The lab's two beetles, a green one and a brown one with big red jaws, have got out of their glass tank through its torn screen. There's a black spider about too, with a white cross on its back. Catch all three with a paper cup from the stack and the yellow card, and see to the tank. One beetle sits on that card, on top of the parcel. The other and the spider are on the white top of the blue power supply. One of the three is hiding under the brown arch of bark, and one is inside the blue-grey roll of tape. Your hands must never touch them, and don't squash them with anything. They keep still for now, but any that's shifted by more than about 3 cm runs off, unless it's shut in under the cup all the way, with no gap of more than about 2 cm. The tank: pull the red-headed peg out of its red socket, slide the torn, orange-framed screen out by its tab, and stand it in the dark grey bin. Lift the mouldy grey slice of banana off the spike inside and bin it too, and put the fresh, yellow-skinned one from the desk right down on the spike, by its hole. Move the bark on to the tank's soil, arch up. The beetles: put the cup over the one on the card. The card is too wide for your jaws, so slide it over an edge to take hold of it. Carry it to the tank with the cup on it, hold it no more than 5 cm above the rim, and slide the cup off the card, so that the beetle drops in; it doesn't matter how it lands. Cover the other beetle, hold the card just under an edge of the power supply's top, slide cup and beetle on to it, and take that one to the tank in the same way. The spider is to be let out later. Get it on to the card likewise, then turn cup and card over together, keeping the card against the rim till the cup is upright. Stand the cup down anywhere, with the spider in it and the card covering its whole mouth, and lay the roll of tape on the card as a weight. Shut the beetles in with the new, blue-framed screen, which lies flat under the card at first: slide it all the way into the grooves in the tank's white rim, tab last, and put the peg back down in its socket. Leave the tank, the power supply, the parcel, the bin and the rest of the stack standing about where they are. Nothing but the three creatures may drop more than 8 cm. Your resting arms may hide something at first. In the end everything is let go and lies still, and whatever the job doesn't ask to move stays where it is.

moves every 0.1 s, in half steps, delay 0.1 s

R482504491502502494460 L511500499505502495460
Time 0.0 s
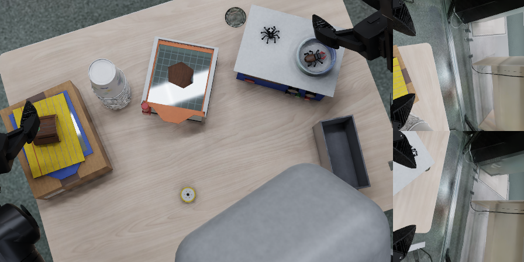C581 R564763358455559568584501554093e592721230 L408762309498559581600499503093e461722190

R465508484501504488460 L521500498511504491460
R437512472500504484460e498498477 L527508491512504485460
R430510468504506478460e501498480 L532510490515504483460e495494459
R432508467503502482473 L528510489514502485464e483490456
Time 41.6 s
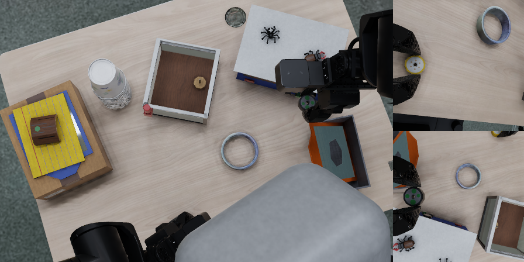C581 R554770306479598498493501600033e630660287 L502808246540588525554500416033e413697210

R540500476499494502500
R542502474499496502500
R548500468501492504500
R566504458499492502500
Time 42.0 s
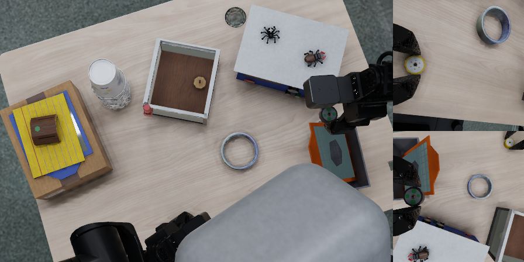C581 R564770300478597497488500599033e639657277 L502808246540588525554500416033e413697210

R540502469
R535512464500496500500
R536518454501492502500
R543522443498492501500
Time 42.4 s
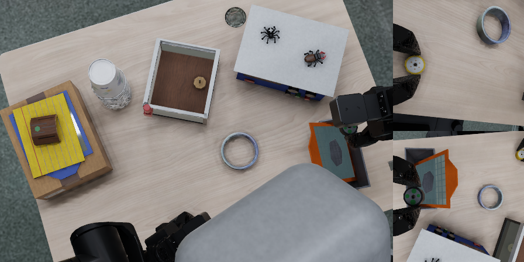C581 R573772293477597497483499599033e645655267 L502808246540588525554500416033e413697210

R527540462
R512560480
R506546493
R504538495
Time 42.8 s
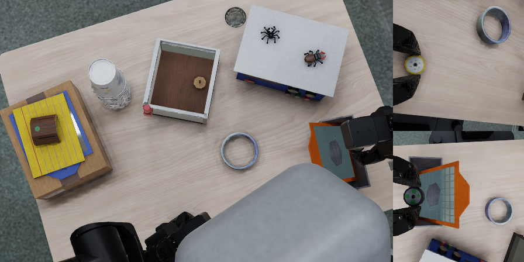C581 R578780287476597496480500598033e646655265 L502808246540588525554500416033e413697210

R500540500
R501542496
R502534499
R500518500
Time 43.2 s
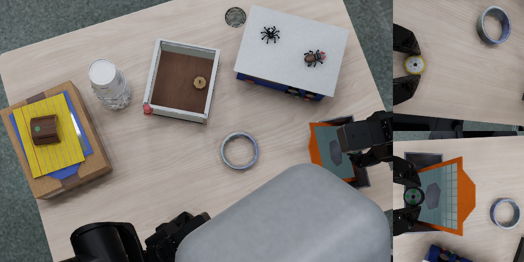C581 R578788287476597496480500598033e644658269 L502808246540588525554500416033e413697210

R500514500
R498516499
R500518500
R500516500
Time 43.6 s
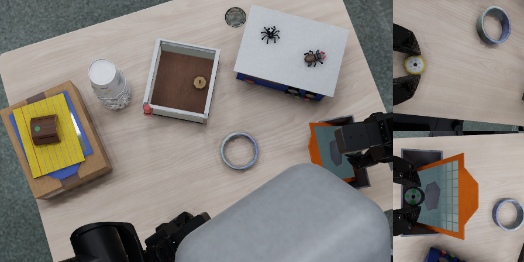C581 R578791287476597495480500598033e643660271 L502808246540588525554500416033e413697210

R500516500
R500516500
R500514500e499512498
R498506501e501508496
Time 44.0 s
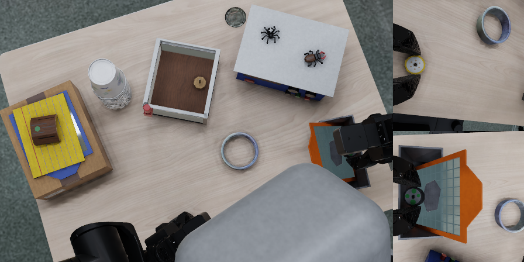C581 R578794286476597495480500598033e642662272 L502808246540588525554500416033e413697210

R499500504
R501500504
R499500504
R499500504
R499498504
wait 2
R499500502499500502514 L500480500
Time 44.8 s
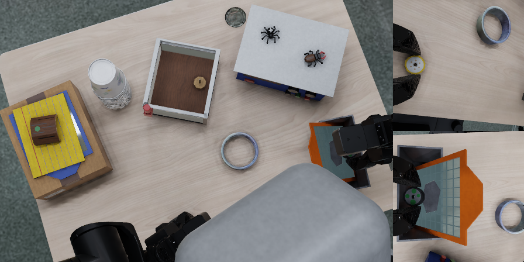C581 R578795286476597495480500598033e642663271 L502808246540588525554500416033e413696210

R499498502499500502511 L500460500
R503500503500500500509 L501436511
L501426519502502501500
L500432523
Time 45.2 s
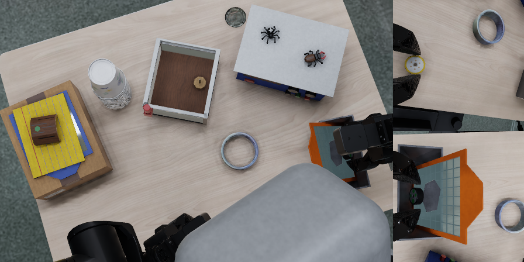C581 R578795287476597495480500598043e642662271 L501799246539589524554499416033e411694210

R500488500 L502438538502506499500
R498476499 L499442549502510499500
R498470499 L501440565504510499500
R496480499 L499460543502506501500e498492514
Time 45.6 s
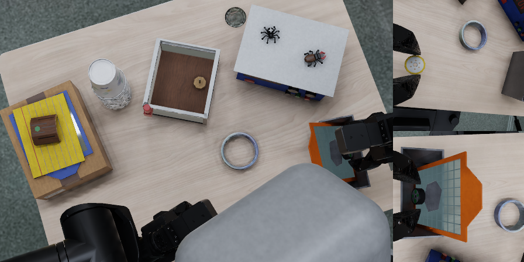C581 R578792286476597495480500598043e643661270 L502788252541589522550499413033e408689214

R498474501 L503470551502508499500e503498518
R498460499 L505474557501510498500
R496450501 L501470579504510501500
R496468501 L497478555504506501500
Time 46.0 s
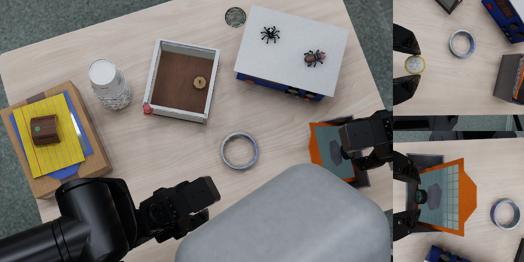C581 R579786286476597495480501598043e645658267 L502782262543588519544498410033e409688219

R495476503 L499486556504506501500
R498474499 L499492564500510500500
R496468499 L498488582502512501500
R498480499 L496490559504506501500
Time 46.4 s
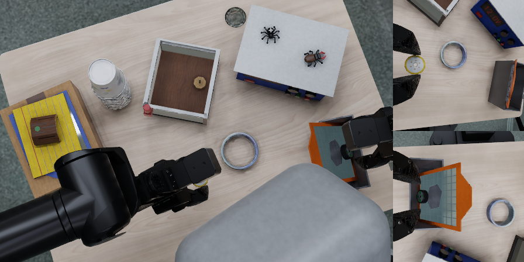C581 R578779286476597495480500598043e647655264 L502779275544588516537498407033e411686227

R498492501 L500494554502506501500
L501498563500510500500
L498496584504510501500e524496540
L498498553501506502500e516502523
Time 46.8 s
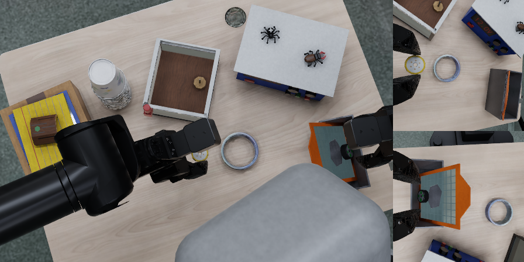C581 R578778287476597495480500598043e647654263 L502779285545588514531499405033e414684234

L500496552502506501500
L501498565500510500500
L496498582502510501500
L497498555
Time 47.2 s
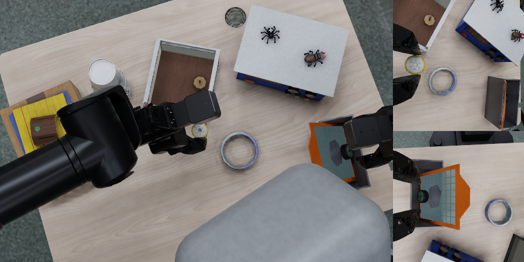C581 R578778287476597495480500598043e647654263 L503778297546588511525499403033e418683240

L498500551502506501500
L501502563500510500500
L499500581502510501500
L496500553
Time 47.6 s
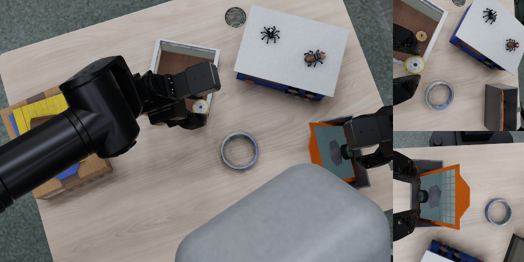C581 R578778287476597495480500598043e647654263 L503779308547588508519499402033e423682247

L496502551501506502500
L500504562499510502500
L499502572502508501500e551508533
L496502545e529508514
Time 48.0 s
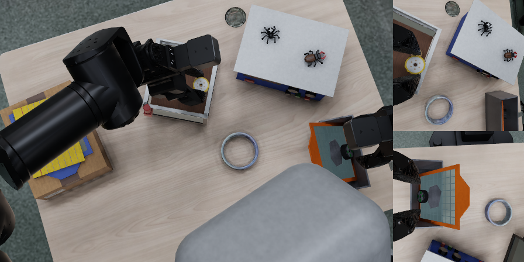C581 R578778287476597495480500598043e647654263 L503779320547588506513500401033e430682253

L500518521
L503530513500502500500
L499534510
L500526506
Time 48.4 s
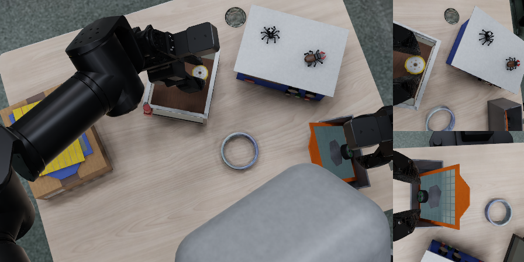C581 R578778287476597495480500598043e647654263 L503783325547588506512500401033e436684255

L499522502
L500518500
L501518498
L501516498
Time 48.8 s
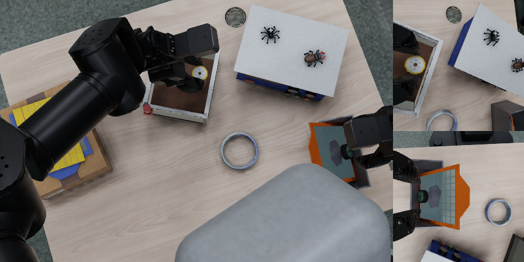C581 R578778287476597495480500598043e647654263 L503787326547588506512500401033e439686256

L501516498
L500516500
L500512500
L501506498
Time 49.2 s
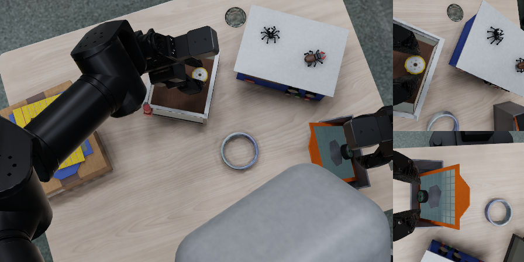C581 R578778287476597495480500598043e647654263 L503790326547588506512500401033e440687256

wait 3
L499504496
L498508493
L498506493
hold
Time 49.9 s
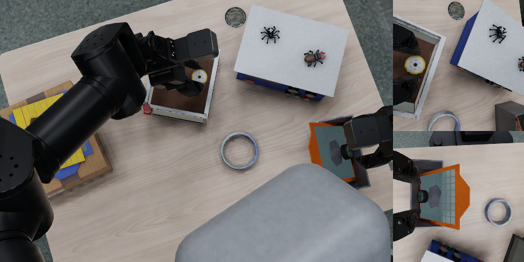C581 R578778287476597495480500598043e647654263 L503791325546588506512500401033e441688255

L500506500
L502514501
L500518500
L500516500
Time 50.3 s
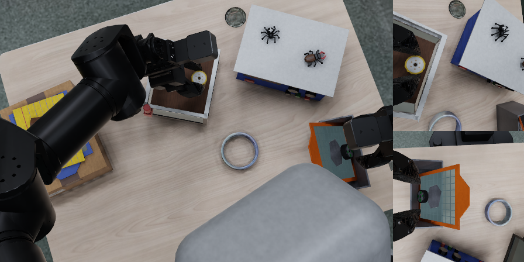C581 R578778287476597495480500598043e647654263 L503793325547588506512500401033e441689255

L500512500
L498512499
L498514501
L499512502
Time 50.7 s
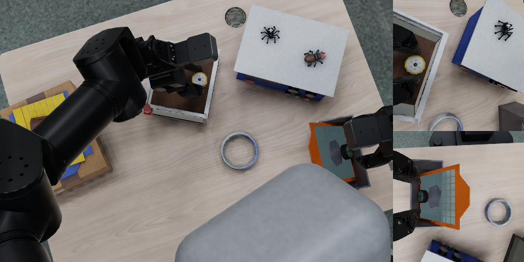C581 R578778287476597495480500598043e647654263 L503796325547588506512500401033e443690255

L498506499
hold
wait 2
L498510499
L500518500
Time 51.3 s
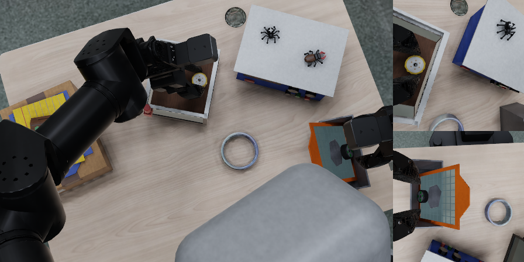C581 R578778287476597495480500598043e647654263 L503797325547588506512500401033e445691255

L498514499500502500514
L498506499498502499511
L500502500498500499509
hold
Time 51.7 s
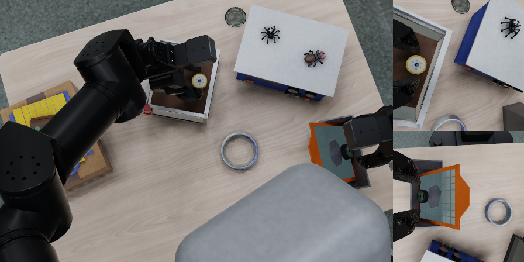C581 R578778287476597495480500598043e647654263 L502799325547588505511500401042e446692255

hold
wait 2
L500478500
L500456500
L498422508
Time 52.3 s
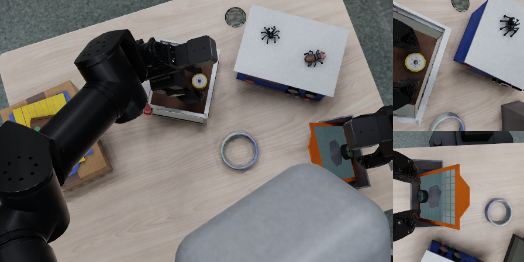C581 R578778287476597495480500598043e647654263 L503797324547588504511499401044e444690255

L500400508
L482398489505500504528
L465408468509500505528e411466463
L452436456509500507522e416478450
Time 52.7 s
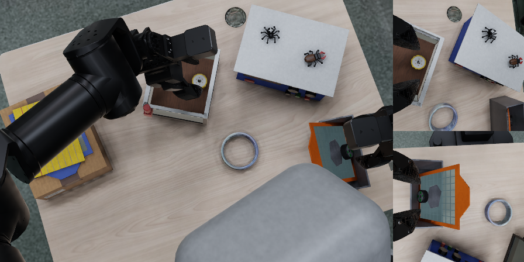C581 R578778287476597495480500598043e647654263 L500780322545589506512501401057e432683253

L454458454509498505508
L456470450507498506500
L469480469
L466480474505500504500
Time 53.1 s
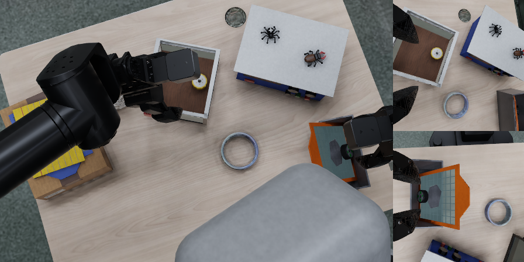C581 R578778287476597495480500598043e647654263 L491772313541590511513506401072e418679244

L452478464505498505500
L439476458504498507500
L463482475
L458486478503498503500
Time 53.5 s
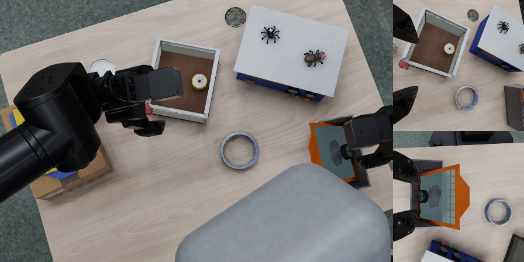C581 R578778287476597495480500598043e647654263 L482768306538591514514509401072e409674235

L445484473
L432482467501498504500
L456488480e479492463
L457488482501498504500e483494464
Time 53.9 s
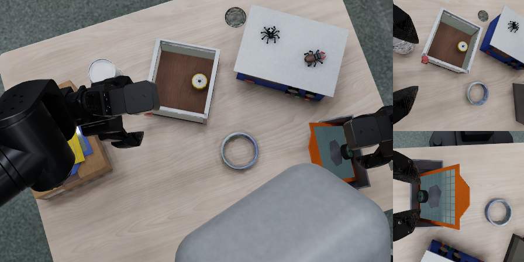C581 R578778287476597495480500598043e647654263 L472766301536592515515510402072e404671228

L446488477
L429488472499498504500
L453492483
L454494487499498504500
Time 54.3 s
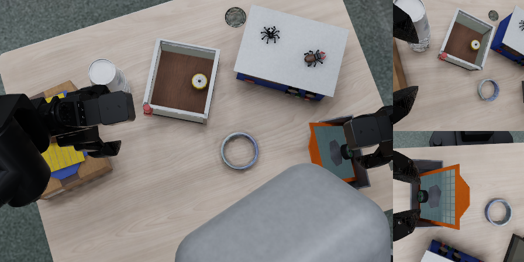C581 R578778287476597495480500598043e647654263 L461764296534593515516510402072e400669220

L442496486497498503500
L424498483496498505500
L446500491
L447506498497498503500
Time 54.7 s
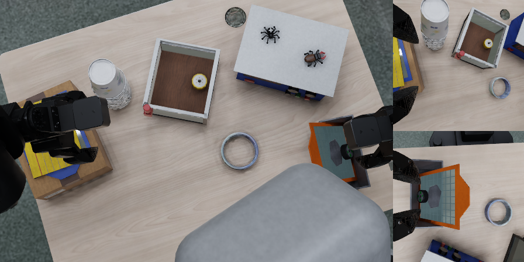C581 R578778287476597495480500598043e647654263 L450764293532594513516509402072e398666215

L438512500495500505500
L419518501494496507500
L450510501e501508490
L455514506497498503500e502512499
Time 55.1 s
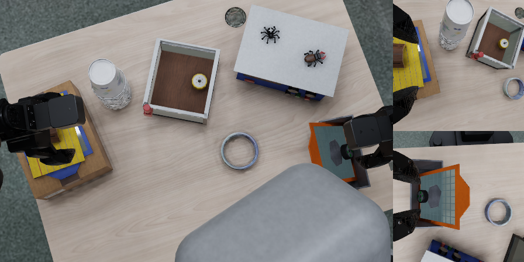C581 R578778287476597495480500598043e647654263 L439766293529595510517506402072e397665213

L458520509495500503500
L454520510495500505500
L465516507
L472514505496500501500
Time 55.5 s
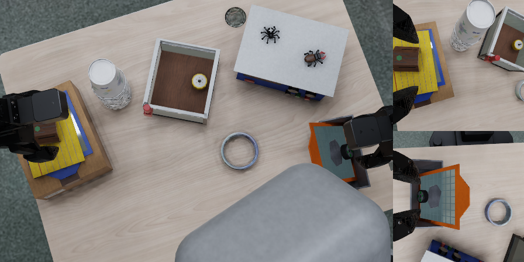C581 R578778287476597495480500598043e647654263 L431769294527596508517503401072e398667214

L476512504
L482508505
L482508503498500501500
L485508502
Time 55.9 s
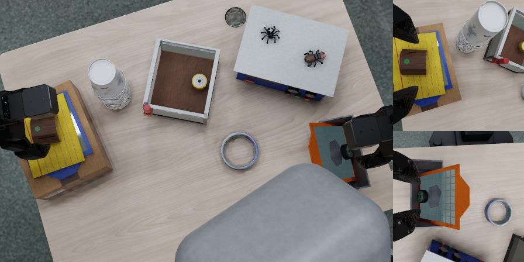C581 R578778287476597495480500598043e647654263 L427771295527596506517501401072e399668216

L487508503498500501500
L485506502
L487506501
L494504500
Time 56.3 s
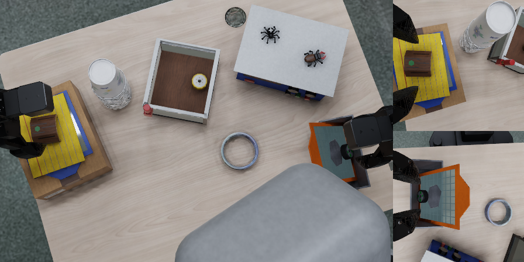C581 R578778287476597495480500598043e647654263 L424773296527596505517500401072e399668217

hold
hold
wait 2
L500520500499500502500
L502536501
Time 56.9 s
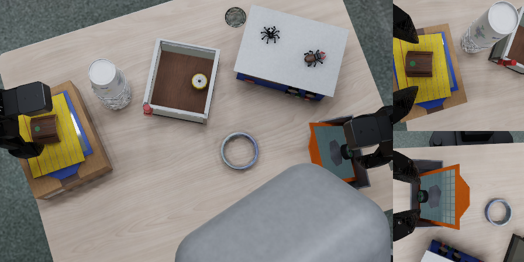C581 R578778287476597495480500598043e647654263 L424774296526596505517500401072e399669217

L504530499
L501524498
L499522502
L500524500
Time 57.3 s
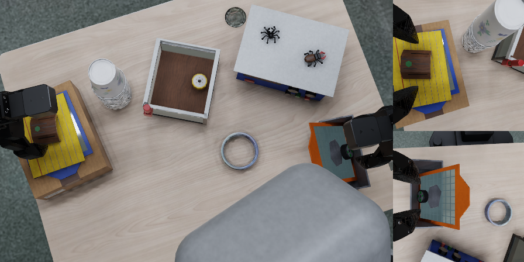C581 R578778287476597495480500598043e647654263 L424779296526597504517500401072e401671219

L500520500
L500514500
L500512500
L499514502
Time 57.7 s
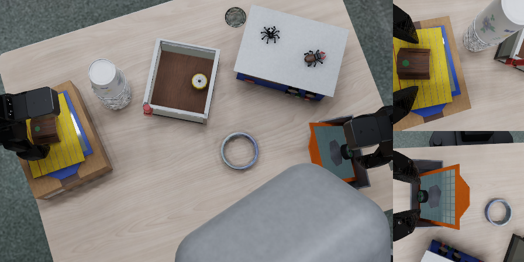C581 R578778287476597495480500598043e647654263 L424783296526597504517500401072e402673220

L500516500
L500512500
L500506500499502502495
L500502500499502502495
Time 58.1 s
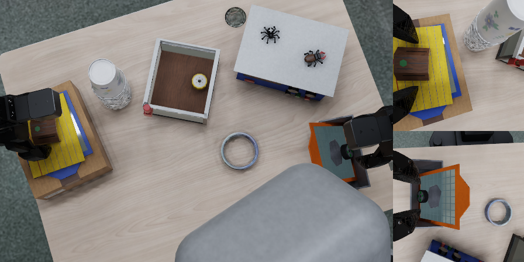C581 R578778287476597495480500598043e647654263 L424785296525597504517500401071e402674221

L502500501500500500492
L499498502500500500492
L499498502500500500492
L499498502500500500492
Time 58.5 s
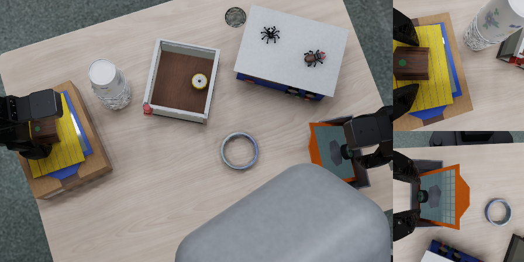C581 R578778287476597495480500598043e647654263 L424786296525597504516499401063e403674221

L499498502500500500492
L499498502500500500492
L499500502500500500492
L499500502500500500492
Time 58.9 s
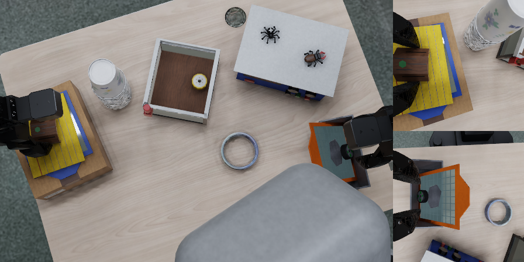C581 R578778287476597495480500598043e647654263 L424786296525597503516499401056e403674221

L500500500500500500495
L500500500500500500495
L500500500500500500506
hold
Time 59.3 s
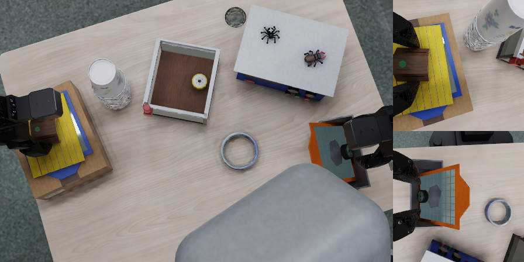C581 R578778287476597495480500598043e647654263 L424786296525597503516499401056e402674221

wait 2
L500480500
L500460500
L508438502
L515426500
L539440494504504499500
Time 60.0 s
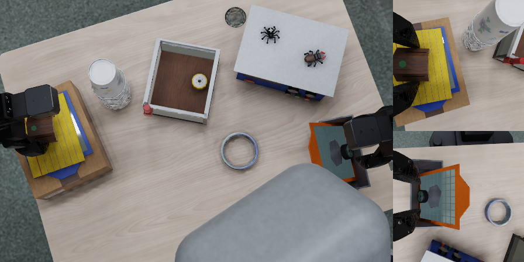C581 R578778287476597495480500598043e647654263 L425777295525597503516499401056e401670219

L559462487506506500500
L572474480504508501500
L545482487
L547486494502506499500
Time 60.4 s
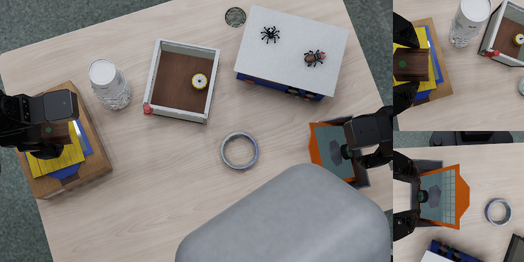C581 R578778287476597495480500598043e647654263 L435770293525597505513501401056e399667216

L559486497502504501500
L577482498502508501500
L554486500502508499500e506516508
L550492507502506499500e511520513
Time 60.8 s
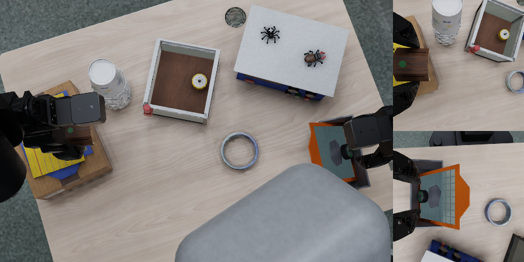C581 R578778287476597495480500598043e647654263 L446767292524597505510503400056e400668219

L561496513500506500500
L581492516501510498500
L551494512501506498500
L547498517500506500500
